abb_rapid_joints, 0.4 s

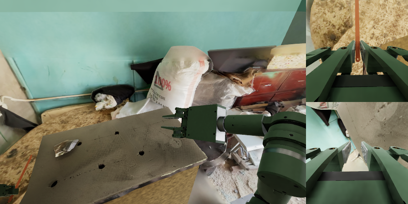R joints 146 -111 50 115 13 -111 -33, 511 -52 587, 64 55 -54, -70 14 -70, 28. L joints -75 -74 76 -134 -13 94 -17, 426 624 242, 45 14 -88, 31 -95 0, 11. Torso joints 353. Base. Camera 106 -2 942, 83 0 -55, 0 -100 0
T_ROB_R: MoveAbsJ [146.0,-111.1,50.3,115.4,13.5,-111.1,-32.8], vmax, fine, tool0;
T_ROB_R: g_MoveTo 28.2;
T_ROB_L: MoveAbsJ [-75.0,-74.0,76.0,-133.6,-13.0,93.7,-16.7], vmax, fine, tool0;
T_ROB_L: g_MoveTo 11.5;
Set_torso [353.4];
Set_base [0.0,0.0,0.0];

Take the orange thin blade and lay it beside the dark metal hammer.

T_ROB_R: g_MoveTo 29.8;
T_ROB_L: MoveAbsJ [-61.9,-85.0,78.0,-127.3,-3.0,69.9,-13.2], vmax, fine, tool0;
T_ROB_L: g_MoveTo 0.0;
Set_base [-0.1,0.0,0.0];
